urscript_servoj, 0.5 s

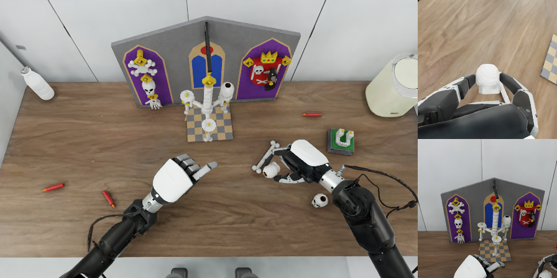R joints -10 -42 15 -14 -14 3 30, 394 -180 74, -12 58 -81, 85 48 22, 35, tips -10 127 179, -7 183 173, -12 129 110, -34 125 105, -51 127 109. L joints -12 26 -39 -7 71 -6 30, 386 3 116, 41 -71 -58, 10 -60 80, 49, tips 56 120 171, 51 191 164, 41 131 105, 62 128 97, 78 128 96. Camera 149 0 849, 41 0 -91, -1 -100 0
servoj([-0.1762, -0.7396, 0.2700, -0.2411, -0.2525, 0.0469, 0.5276]) # right
rq_move(166) # right
set_thumb([-0.010, 0.127, 0.179]) # right
set_index([-0.007, 0.183, 0.173]) # right
set_middle([-0.012, 0.129, 0.110]) # right
set_ring([-0.034, 0.125, 0.105]) # right
set_little([-0.051, 0.127, 0.109]) # right
servoj([-0.2061, 0.4493, -0.6892, -0.1289, 1.2322, -0.1051, 0.5254]) # left
rq_move(131) # left
set_thumb([0.056, 0.120, 0.171]) # left
set_index([0.051, 0.191, 0.164]) # left
set_middle([0.041, 0.131, 0.105]) # left
set_ring([0.062, 0.128, 0.097]) # left
set_little([0.078, 0.128, 0.096]) # left

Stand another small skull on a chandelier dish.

servoj([-0.2574, -0.5431, 0.2960, -0.1003, -0.0532, 0.0934, 0.5636]) # right
rq_move(255) # right
servoj([-0.2089, 0.4524, -0.6950, -0.1331, 1.2270, -0.1017, 0.5287]) # left
rq_move(113) # left
set_thumb([0.056, 0.121, 0.171]) # left
